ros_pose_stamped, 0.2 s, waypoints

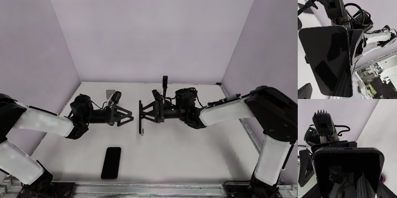R 259 33 198, 3 99 -13, 43 -13 -90, 72. L 228 89 214, 3 -100 -1, -50 -3 86, 94. Camera -175 8 661, 75 0 -66, 1 -100 1
right_pose: {position: {x: 0.2588, y: 0.0327, z: 0.1982}, orientation: {x: -0.735, y: -0.156, z: -0.154, w: 0.642}}
right_gripper: {position: 0.0717}
left_pose: {position: {x: 0.2275, y: 0.0887, z: 0.2139}, orientation: {x: 0.690, y: -0.174, z: 0.195, w: 0.676}}
left_gripper: {position: 0.0937}

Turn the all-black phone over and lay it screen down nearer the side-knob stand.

right_pose: {position: {x: 0.2590, y: 0.0227, z: 0.1732}, orientation: {x: -0.850, y: -0.129, z: -0.125, w: 0.495}}
right_gripper: {position: 0.0577}
left_pose: {position: {x: 0.2022, y: 0.1134, z: 0.1889}, orientation: {x: 0.784, y: -0.147, z: 0.152, w: 0.583}}
left_gripper: {position: 0.0944}
